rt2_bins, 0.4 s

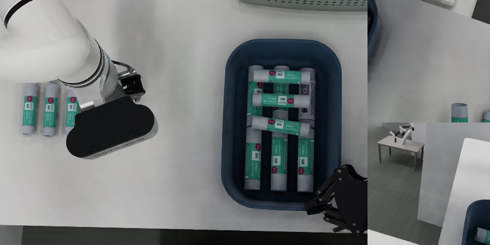R 175 -82 64, -15 81 -57, 95 28 14, 3. L 315 186 82, -2 -1 -100, -32 95 0, 18. Camera 140 -2 903, 18 12 -98, 2 -99 -12

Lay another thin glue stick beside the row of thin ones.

0 128 128 128 128 128 128 255 131 140 105 129 128 92 255
